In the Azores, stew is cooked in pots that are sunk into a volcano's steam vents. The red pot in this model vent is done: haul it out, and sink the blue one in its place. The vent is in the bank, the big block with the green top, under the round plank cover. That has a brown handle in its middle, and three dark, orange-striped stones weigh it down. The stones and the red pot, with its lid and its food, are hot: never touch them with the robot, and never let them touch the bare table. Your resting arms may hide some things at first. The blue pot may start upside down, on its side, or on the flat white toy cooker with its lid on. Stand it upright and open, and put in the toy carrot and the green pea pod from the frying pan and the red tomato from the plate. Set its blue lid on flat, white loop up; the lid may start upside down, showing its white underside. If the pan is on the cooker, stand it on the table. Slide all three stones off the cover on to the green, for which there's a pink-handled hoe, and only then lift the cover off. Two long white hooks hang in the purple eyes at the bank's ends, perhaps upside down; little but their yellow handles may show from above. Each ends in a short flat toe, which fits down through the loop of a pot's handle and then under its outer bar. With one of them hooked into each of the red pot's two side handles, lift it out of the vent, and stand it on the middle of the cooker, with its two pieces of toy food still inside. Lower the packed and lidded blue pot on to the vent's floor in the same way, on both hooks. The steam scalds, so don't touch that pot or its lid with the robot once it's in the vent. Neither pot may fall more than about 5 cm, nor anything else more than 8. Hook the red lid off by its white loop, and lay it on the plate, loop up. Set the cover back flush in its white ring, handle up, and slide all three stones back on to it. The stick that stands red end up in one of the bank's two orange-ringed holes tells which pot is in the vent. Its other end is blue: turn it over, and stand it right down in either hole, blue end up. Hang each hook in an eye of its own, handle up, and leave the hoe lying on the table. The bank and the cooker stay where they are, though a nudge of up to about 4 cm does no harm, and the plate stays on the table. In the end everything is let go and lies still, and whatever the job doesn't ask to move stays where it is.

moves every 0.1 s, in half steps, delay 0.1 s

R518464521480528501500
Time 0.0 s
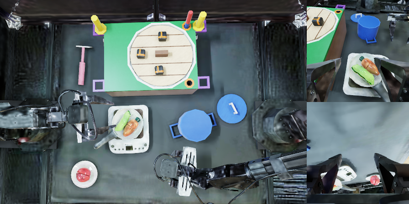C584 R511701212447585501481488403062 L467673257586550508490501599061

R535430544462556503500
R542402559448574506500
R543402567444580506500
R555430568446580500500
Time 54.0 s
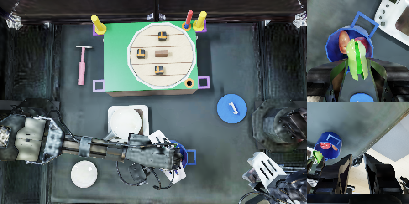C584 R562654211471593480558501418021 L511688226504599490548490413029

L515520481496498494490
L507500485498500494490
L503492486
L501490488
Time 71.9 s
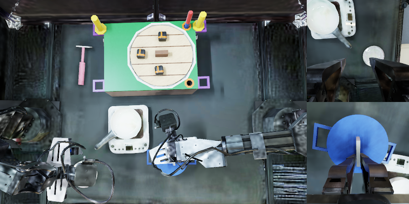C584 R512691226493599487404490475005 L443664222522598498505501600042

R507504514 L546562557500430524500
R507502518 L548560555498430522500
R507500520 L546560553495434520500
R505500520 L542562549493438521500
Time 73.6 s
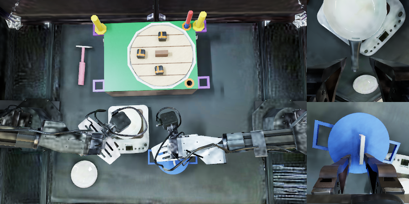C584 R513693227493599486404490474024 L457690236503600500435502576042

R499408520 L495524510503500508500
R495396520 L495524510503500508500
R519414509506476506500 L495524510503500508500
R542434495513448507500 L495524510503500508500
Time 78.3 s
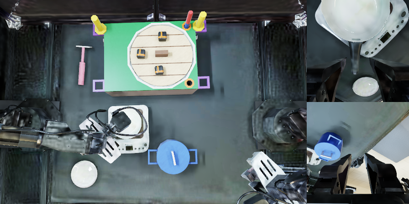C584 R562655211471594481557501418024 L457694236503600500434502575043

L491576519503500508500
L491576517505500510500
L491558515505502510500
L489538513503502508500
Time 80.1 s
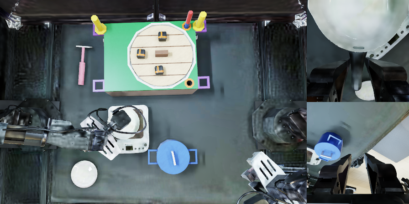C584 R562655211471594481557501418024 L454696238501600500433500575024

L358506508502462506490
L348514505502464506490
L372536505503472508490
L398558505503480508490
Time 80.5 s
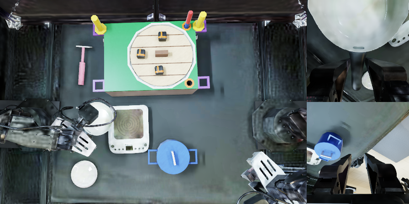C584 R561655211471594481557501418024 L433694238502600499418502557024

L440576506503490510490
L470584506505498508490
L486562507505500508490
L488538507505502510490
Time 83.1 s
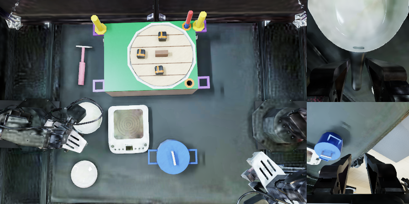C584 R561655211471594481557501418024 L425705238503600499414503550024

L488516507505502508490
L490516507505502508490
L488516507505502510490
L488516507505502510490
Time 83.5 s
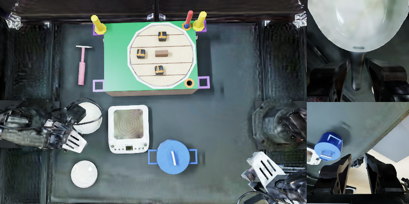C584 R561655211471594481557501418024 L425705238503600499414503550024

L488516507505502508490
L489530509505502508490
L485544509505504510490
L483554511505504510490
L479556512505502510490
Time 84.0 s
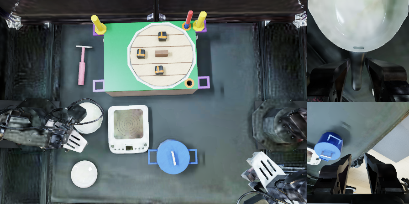C584 R561655211471594481557501418024 L425707238503600499414503550024

L481542511505504510490
L483528511505504510490
L485520511505502510490
L485520511505502510490
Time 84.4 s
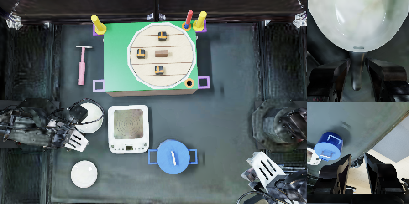C584 R561655211471594481557501418024 L424711238503600499414503550024

L483520509503502510520
L483518509503502510520
L483518509505502510518
L485516511505502510500
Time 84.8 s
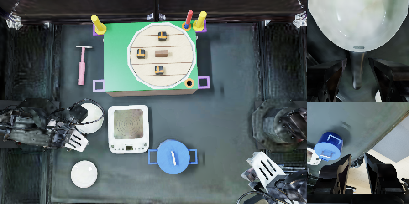C584 R561655211471594481557501418024 L424712238503600499414503551041

L485516511505502510500
L485516509505502510500
L485516509505502510500
L485486509503502510500
L485456509503502510500
L491432509503502508500
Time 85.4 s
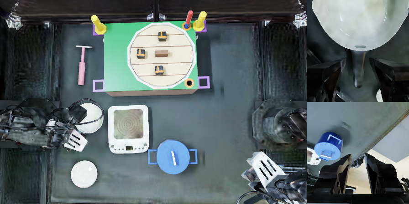C584 R561655211471594481557501418024 L424711239502600500414502551043

L493426509505500508500
L508456556516488501500
L521488603529476492500
L528504636537468489500
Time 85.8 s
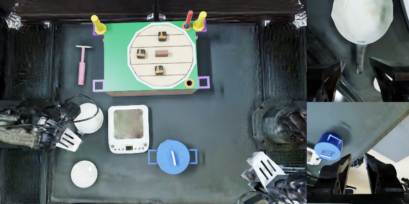C584 R561655211471594481557501418024 L423698241503600501414502550043

L523508647539468489500
L507508650540470495500
L499504648540470497500
L487502647540472501500
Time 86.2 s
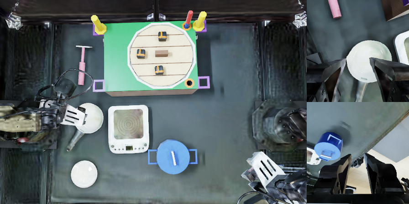C584 R561655211471594481557501418024 L429696267512596527405504530043

L480500646538474503500
L472496644539476507500
L470494643537478509500
L479522604523488510500
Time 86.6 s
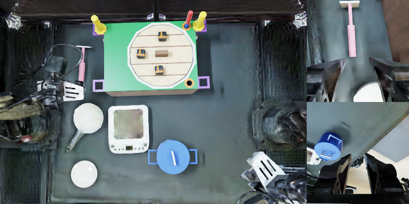C584 R561655211471594481557501418024 L427693291509586549401503513043

L491552565511496511500
L499572538503502510500
L496582528499504512500
L489562519499504512500
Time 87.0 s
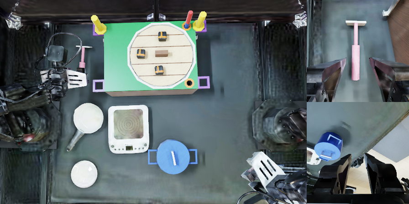C584 R561655211471594481557501418024 L427697302507582557400502508043

L487540509497504512500
L484528501497504510500
L484524499497502510500
L482524499497502512500
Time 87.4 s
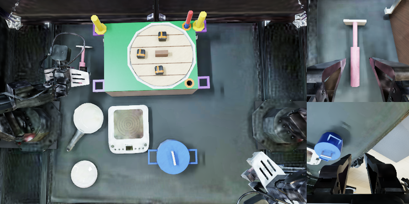C584 R561655211471594481557501418024 L427702304507582557400502509043

L484522499497502512500
L486522499497502510500
L486522499497502510500
L484522499497502510500
L484522499497502512500
L484522499497500512500
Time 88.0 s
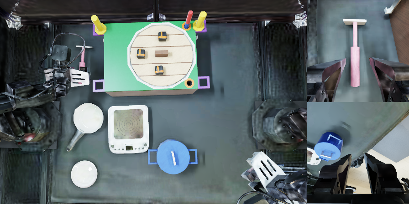C584 R561655211471594481557501418024 L427702304508582557401503510043

L484522499497500512500
L486522499497502510500
L488520499497502510500
L486522499497502510500
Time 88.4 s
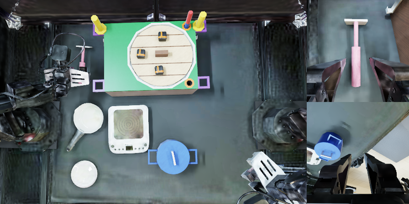C584 R561655211471594481557501418024 L427702304507582557400502509043

L486520499497502510500
L486520499497502510500
L486520499499502510500
L486520499499502510500
L486520501497502510500
L486522499497502510500
L486520499497502510500
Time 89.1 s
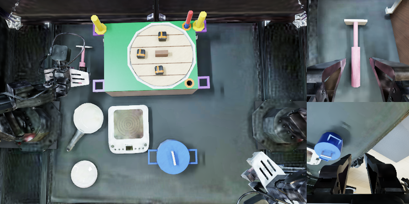C584 R561655211471594481557501418024 L427702304507582557400502509043

L486520499497502510500
L486520499497502510500
L486520499497502510500
L483542511497502510500
L482562523499502510500
L478578530497500512500
L476582530497502512500
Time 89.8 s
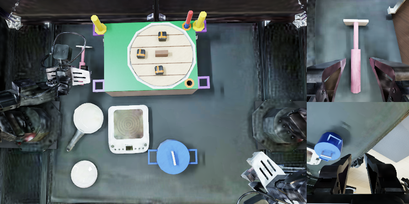C584 R561655211471594481557501418024 L427706307507582557400503509043

L477564518497504512500
L480542505495506512500
L482528495495506512500
L482524495495502510500
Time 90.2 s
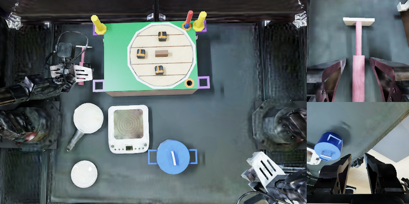C584 R561655211471594481557501418024 L426712311507581558400502509043

L482524495497502510460
L482524495497502510460
L479524493495502510469
L479524493495502510485
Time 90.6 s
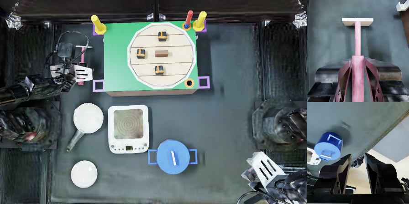C584 R561655211471594481557501418024 L427713311507581558400502510015

L479524491495502510485
L479524493495500510485
L478498476495500510490
L477472458495500510490
L480444441497502508490
L483432431495502508490
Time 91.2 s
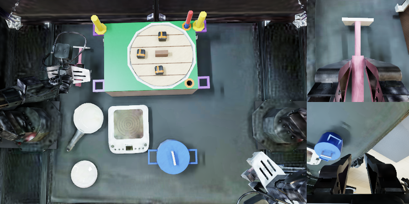C584 R561655211471594481557501418024 L425707308506581558400501509015

L498412448493508509490
L518394471491518509490
L535378489490522507490
L542374495490524507490
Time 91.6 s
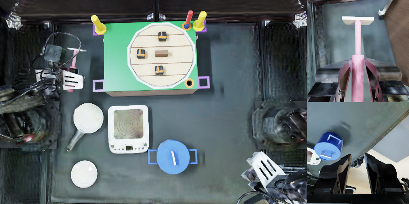C584 R561655211471594481557501418024 L426692300508583556401499516015

L550376496489528509490
L556378498489530509490
L570384497489536509490
L580390498487542511490
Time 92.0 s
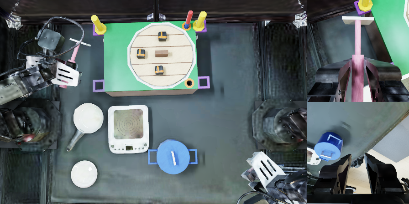C584 R561655211471594481557501418024 L434668298516586549405499533015

L600418499485554515490
L614442500485562515490
L626482499483566519490
L630506501485566519490
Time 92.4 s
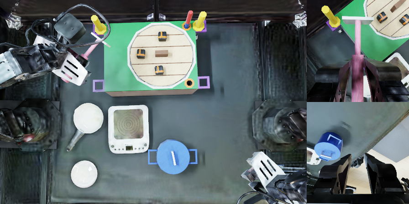C584 R561655211471594481557501418024 L449650295525590535421498562015

L632536498486568523490
L634552496488570523490
L632558492490570523490
L630556491492568523490
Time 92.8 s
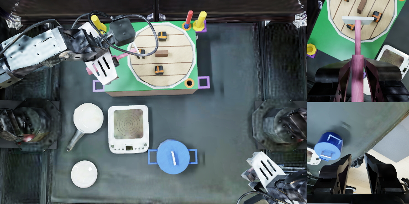C584 R561655211471594481557501418024 L472652294525596514458498591015

L602556493495554518490
L576560495497540514490
L544546499499520508490
L522530504498508506490
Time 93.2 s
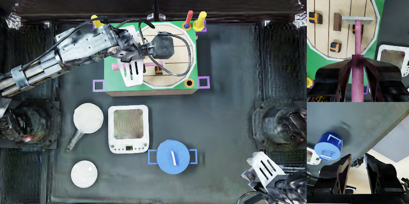C584 R561655211471594481557501418024 L487659293519598504488498599015

L512518505
L508516505
L508516505
L507516508
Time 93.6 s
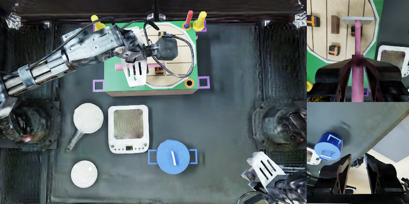C584 R561655211471594481557501418024 L489660292518598503489499599015

L506518506
L507518508
L507518508
L508518505
L506518506
L507518508
L507518508
L507518508
L506518506
L506512506
L504506506
L504504504
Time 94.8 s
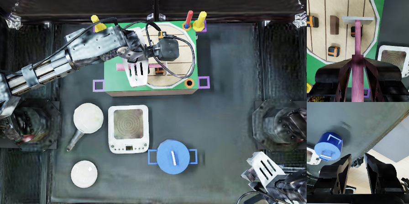C584 R561655211471594481557501418024 L489662293517598503490499599015

L502504504
L502504502
L502502502
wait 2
L500502504
hold
L506520502502498502490
L510538503504494504490
L512548501504492504490
L512556497502490506490
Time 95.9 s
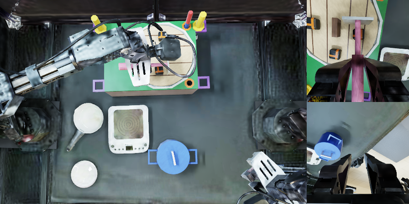C584 R561655211471594481557501418024 L491664294517598505488497599015

L506542496502494506490
L500526498
L482514495
L470510494
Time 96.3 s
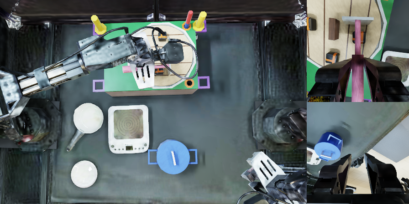C584 R561655211471594481557501418024 L492669294516599507486495599015

L447502492
L433494491
L425492491
L419494496
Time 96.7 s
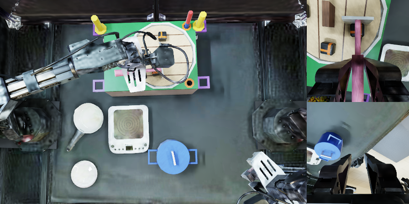C584 R561655211471594481557501418024 L486671292514599507486495599015

L417498496
L417498494
L419500494
L419502494
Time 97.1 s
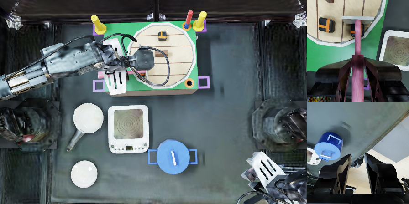C584 R561655211471594481557501418024 L472670290514599507486495599015

L419502494
L419504494
L425504493
L435506495
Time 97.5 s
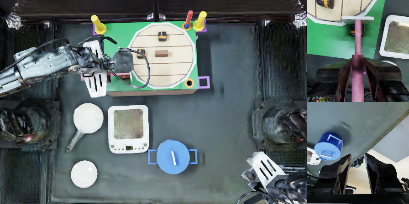C584 R561655211471594481557501418024 L459669288515599507486495599015

L458508497
L478510500
L496492502
L506472504
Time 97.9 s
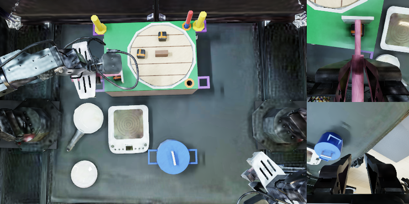C584 R561655211471594481557501418024 L453669287515599508486495599015

L519450513
L530442522498502502490
L554462548498506502490
L571486573498508502490
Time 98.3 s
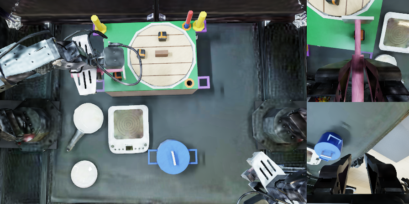C584 R561655211471594481557501418024 L457660290515599507487495599015

L583502590498508502490
L585504594498510502490
L570518575500508500490
L552532556500506500490
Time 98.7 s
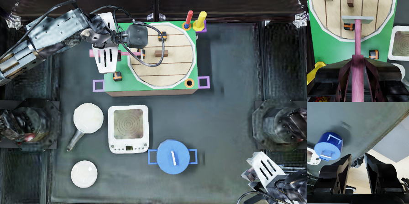C584 R561655211471594481557501418024 L471659303515599506494495600015

L528526532
L511514517
L503504510
L499504508
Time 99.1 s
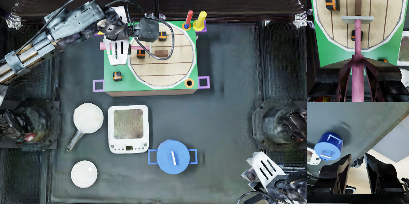C584 R561655211471594481557501418024 L476662308515599506497495600015

L498502506
L498502504
L498502504
L498502504
L498502504
L498502506
L498502506
L498502504
hold
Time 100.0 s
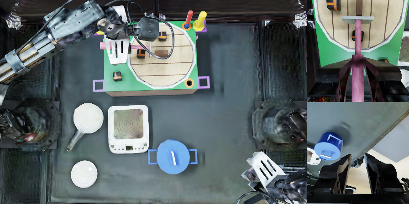C584 R561655211471594481557501418024 L476662309515599505497495600015

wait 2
L500516502492500497490
L500532502485502493490
L498544500481504493490
L496552498479504493490
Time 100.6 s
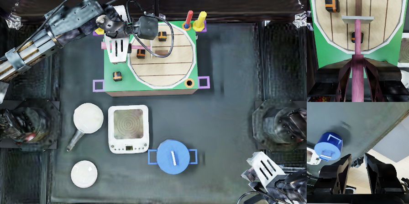C584 R561655211471594481557501418024 L477665309519598501498500600015

L496536494486502495490
L496522494492500499490
L481510493
L469506492
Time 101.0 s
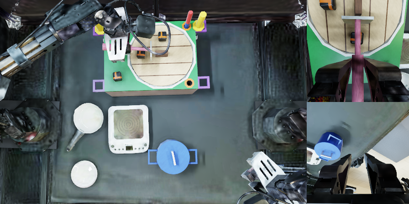C584 R561655211471594481557501418024 L476669309521597494499506600015

L447502488500490500490
L433492483500478498490
L428492473500468500490
L426496469500464500490
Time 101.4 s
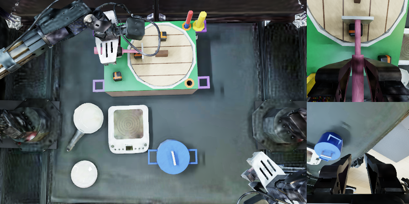C584 R561655211471594481557501418024 L468670307521598495491507599015

L427498463500464500490
L429500461500466500490
L437502460500470500490
L445502464500472500490
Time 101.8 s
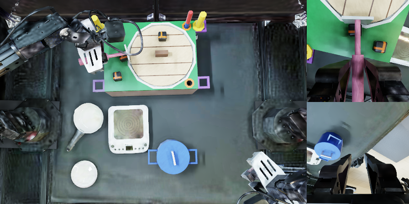C584 R561655211471594481557501418024 L457669301523597500470507595015

L464504477500484502490
L481506485498494502490
L500486494
L510464499
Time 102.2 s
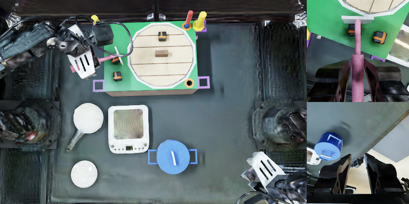C584 R561655211471594481557501418024 L452669298523597502462507592015

L533446514500502502490
L552444524500506502490
L581468540500514502490
L606486552498520502490
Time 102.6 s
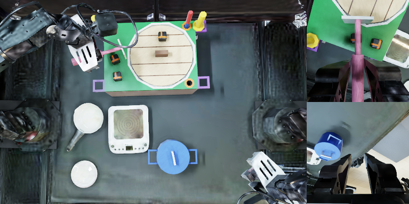C584 R561655211471594481557501418024 L458660302523597502463506592015

L621500559498522502490
L625502559498524502490
L623502559500524500490
L622502557500524500490
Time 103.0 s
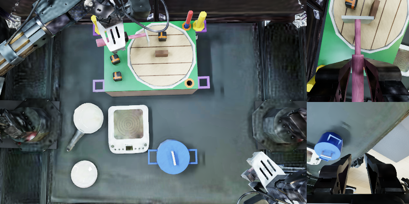C584 R561655211471594481557501418024 L475659313522598499472507596015

L602514545500520500490
L580524530500516500490
L547518511500510500490
L522504498500506500490
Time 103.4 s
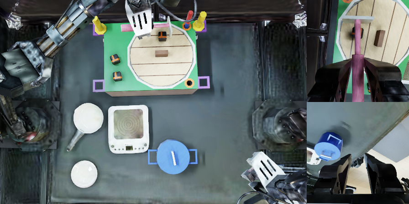C584 R561655211471594481557501418024 L493662324521598497483507598015

L509494491
L507492487
L505494488
L505494488
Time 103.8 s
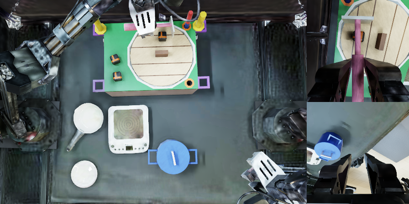C584 R561655211471594481557501418024 L494663325521598496483507598015

L507494489
L507494489
L505496488
L505496488
L505494488
L503494488
L505494488
L505494488
L505496488
L505496488
L505496488
L505494488
L505494488
L505494488
L505494488
L505494488
L503494490
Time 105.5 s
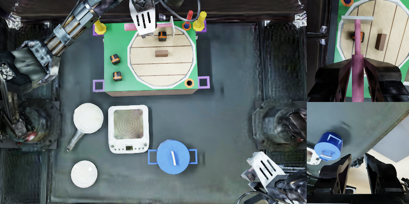C584 R561655211471594481557501418024 L495663325521598496484507598015

L501494492
L500494496
L498494498
L498494498
L498510496498500498490
L498524494496500500490
